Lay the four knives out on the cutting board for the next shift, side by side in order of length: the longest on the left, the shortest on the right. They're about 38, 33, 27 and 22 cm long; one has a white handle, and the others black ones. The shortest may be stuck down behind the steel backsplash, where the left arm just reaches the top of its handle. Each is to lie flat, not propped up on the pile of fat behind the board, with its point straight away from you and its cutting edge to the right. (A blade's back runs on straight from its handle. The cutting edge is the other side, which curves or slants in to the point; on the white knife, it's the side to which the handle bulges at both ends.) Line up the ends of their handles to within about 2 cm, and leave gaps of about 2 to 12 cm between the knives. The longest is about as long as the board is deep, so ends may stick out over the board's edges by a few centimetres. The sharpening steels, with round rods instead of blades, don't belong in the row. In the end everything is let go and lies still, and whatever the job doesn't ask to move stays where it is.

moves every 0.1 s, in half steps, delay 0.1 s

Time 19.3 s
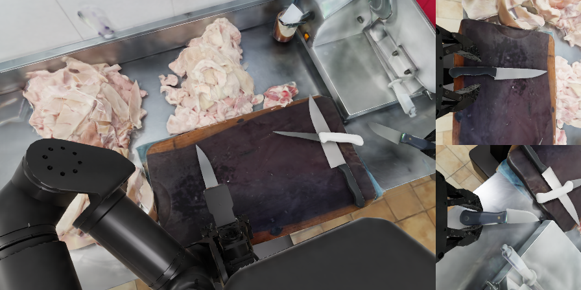C571 R653689317471595513542500591033e657585235 L504682259490595530595500531056e442590264

R501470498
R502470499
R502472501
R502472501
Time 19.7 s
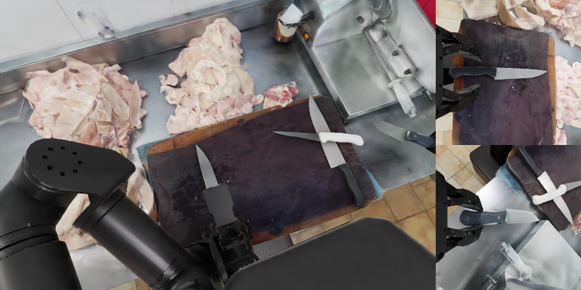C571 R653684317471595513542500591033e657584232 L504682259490595530595500531056e442590264

R500470500
R502470501
R502472501
R502472501
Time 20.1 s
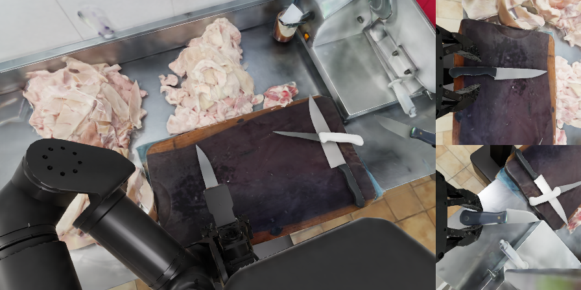C571 R653678317471595513542500591033e657583230 L504682259490595530595500531056e442590264

R500470500
R500470500
R502472499
R502472499
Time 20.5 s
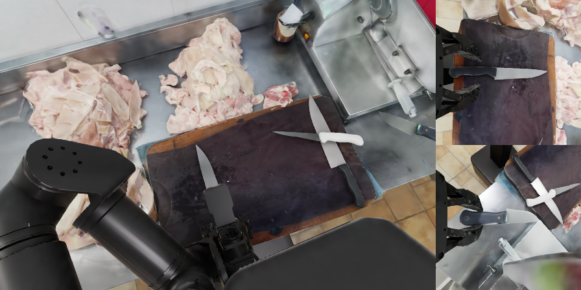C571 R653672317471595513542500591033e657582229 L504682259490595530595500531056e442590264

R502470501
R502474501
R502480501
R501490498
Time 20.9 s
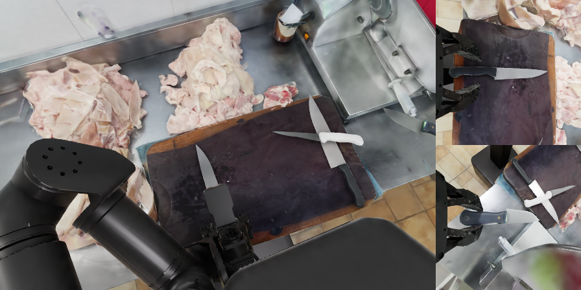C571 R653667317471595513542500591033e657582227 L504682259490595530595500531056e442590264

R500496500
hold
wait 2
R499500498499504502490e501502498
R488502492495512509490e500510494
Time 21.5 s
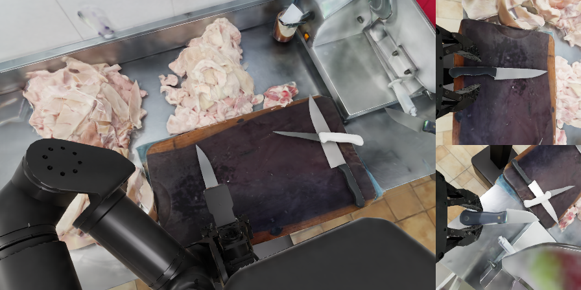C571 R653667317471595513542500591033e657582227 L504682259490595530595500531056e442590264

R469504485492524521490e497522489
R447504481489532532490e496534486
R428504475484538539490e492544483
R410502472478538546490e492550485
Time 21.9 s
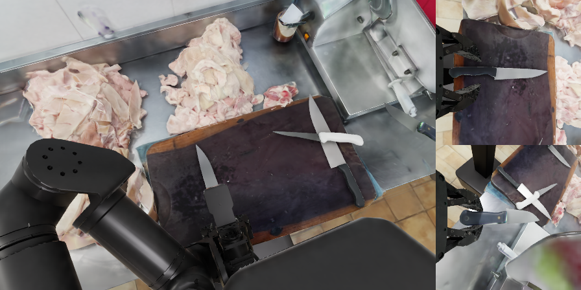C571 R646668313458590513557515580033e656586225 L504682259490595530595500531056e442590264

R394494469475534549490e489554488
R388486470475530551490e486556492
R388478471475524549490e485554494
R399474475477516543490e486548498
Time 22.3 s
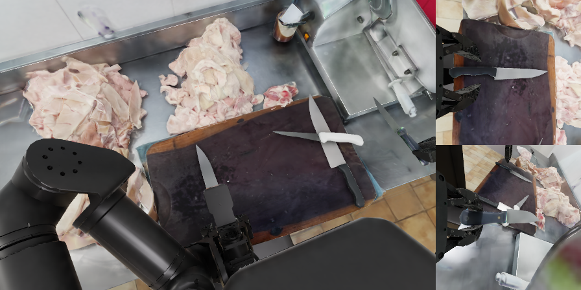C571 R623666304430571509562555556033e654597223 L504682259490595530595500531056e442590264

R418474482484510535490e489536501
R448482491489506522490e493524502
R480492498496502507490e496510501
R493496502
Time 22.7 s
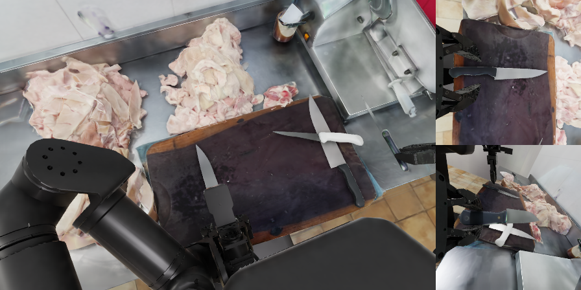C571 R612663302420559507555569547033e652602223 L504682259490595530595500531056e442590264

hold
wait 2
R483506493495504509490e495514496
R441518474481512530490e479548492
R382530453463520554490e457590490
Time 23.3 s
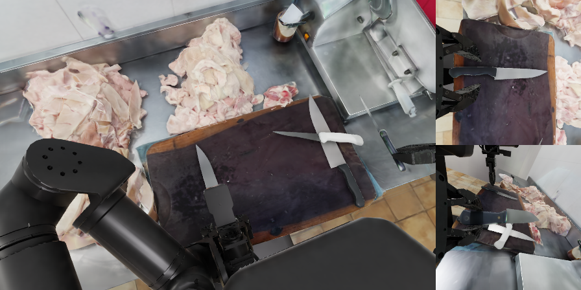C571 R607664299415553507551576541033e649608223 L504682259490595530595500531056e442590264

R328518448452516571490e434618497
R301492453450504579490e419624514
R316466467461494570490e421606527
R374464482476492547490e441570524
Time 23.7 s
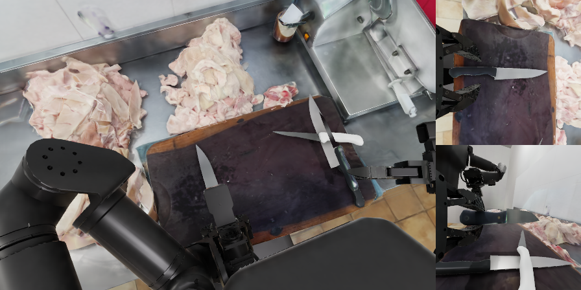C571 R576666289401514502514598511033e640624223 L504682259490595530595500531056e442590264

R445480496492496521490e473530513
R487494502498500506490
hold
hold
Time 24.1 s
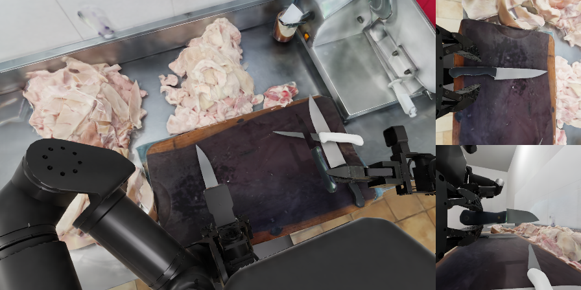C571 R565662288400499499499600504033e634632225 L504682259490595530595500531056e442590264

hold
L507496504502502492500
L512492508505504483500
L519486514508504473500
L524482517510504467500
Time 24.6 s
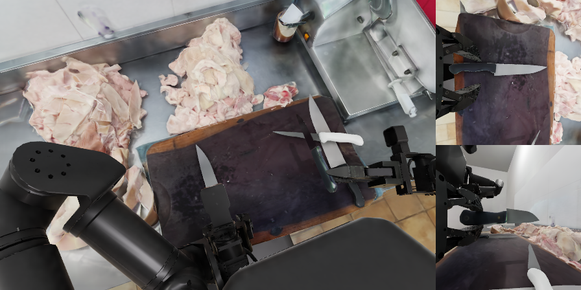C571 R565662288400499499499600504033e633632225 L507681261500594533595490529056e437590262

L533476524510504465500
L540474528510504465500
L544474534511504464500
L546476534511504464500e442514441
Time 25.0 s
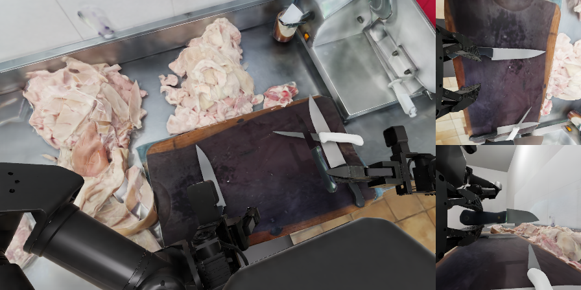C571 R565662288400499499499600504033e633632225 L516676266525588539590464523056e425589253

L543478538510504465500e448520441
L543480538509504463500
L543480538509504463500
L543482539508504465500
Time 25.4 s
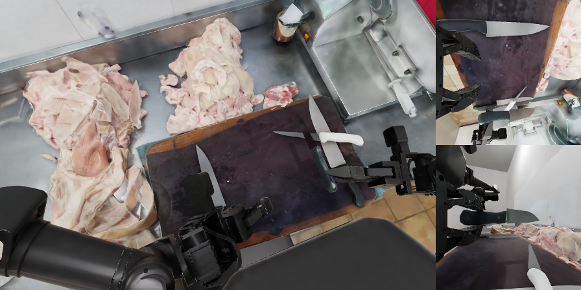C571 R565662288400499499499600504033e633632225 L528670273553573544576436515056e416592243

L545484538506506464500
L545484540507506462500e490532476
L545486540508504465500e497540482
L545490540506504464500
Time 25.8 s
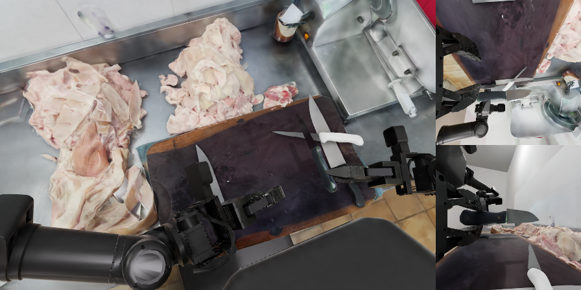C571 R565662288400499499499600504033e633632225 L537666279571556544559419508056e414595239

L550490535506508464500
L547492539506508464500
L544496536506508466500
L535500531503506474500
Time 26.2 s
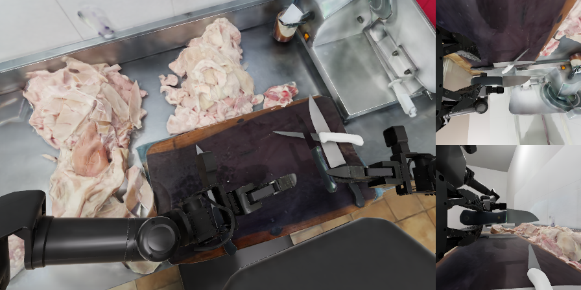C571 R565662288400499499499600504033e633632225 L548663286585532541535406501056e417602240

L530500525502504480500
L516500515501502488500e513526500
L513502512503504488500e511526497
L514502515503504484500
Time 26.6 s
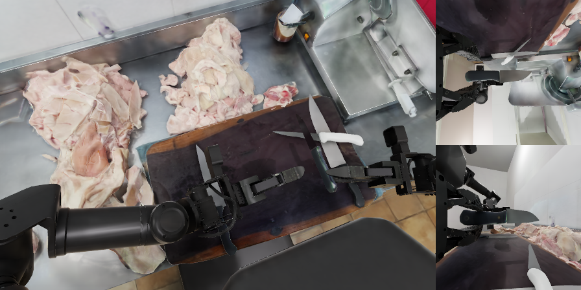C571 R565662288400499499499600504033e633632225 L553662290590520538522402498056e422607243

L514502517503504484500
L511502512501502488500
L507504510501502490500
L507502506500502494500
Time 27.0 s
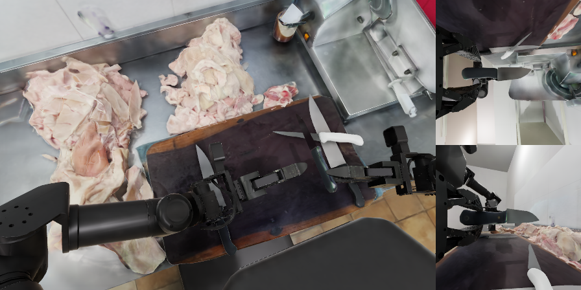C571 R565662288400499499499600504033e633632225 L556661292593509536511401496056e425611244

L506504508502502494500
L508500507503502490500
L508504507501502490500
L507504506500502492500
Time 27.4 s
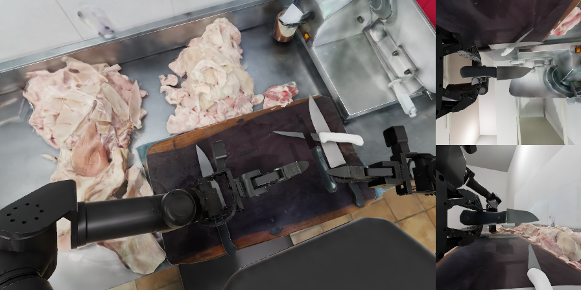C571 R565662288400499499499600504033e633632225 L558661293594503534505400495056e427613245

L503504505
L499504504
hold
hold
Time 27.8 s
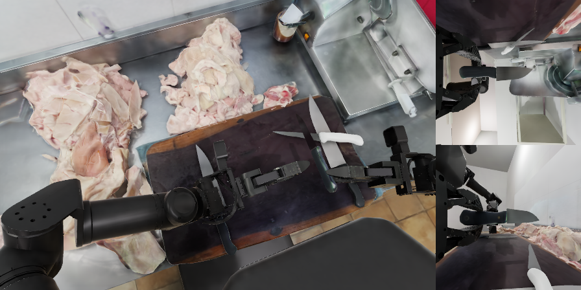C571 R565662288400499499499600504033e633632225 L558662293594501534503400494056e429614246

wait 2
L506500502
L510500503
L513502504
Re523478507 L515504506
Re529470506 L515504506
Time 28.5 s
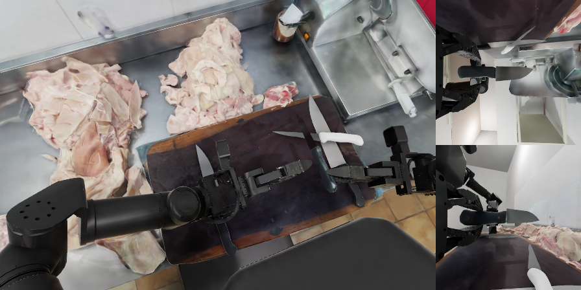C571 R565662288400498499498600505033e634631225 L560662294594500533502400494056e430615246

R506506495 L511502505
L509502505
R497496503 L509502505
R499498502e530468511 L509502505
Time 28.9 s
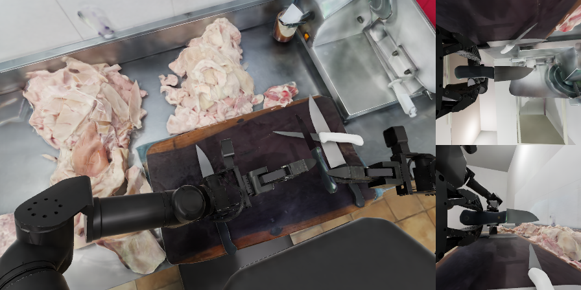C571 R565662288400499498499600504033e637628226 L563662295594500533502400494056e432616247

Re534462512 L507504504
R506508495 L507504504
L507502504
R497498503 L503502503
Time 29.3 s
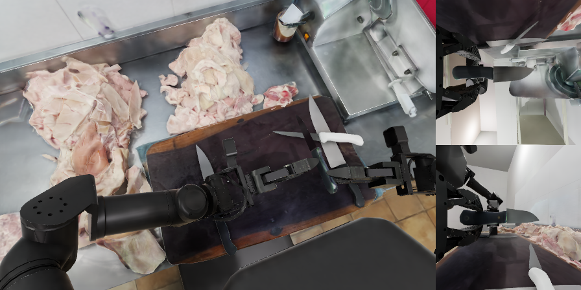C571 R565662288400499498499600504033e640625227 L564662295594500533502400494056e433616248

R497498503e522474511 L503502503
Re523472513 L505502504
R503504497 L508502502
L507502504
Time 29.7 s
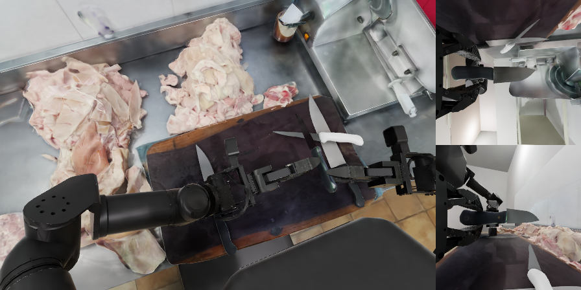C571 R565662288400499498499600504033e642622228 L565662295594500533502400494056e434617249

L507502504
L507502504
Re512482510 L505502504
Re512484510 L505502504
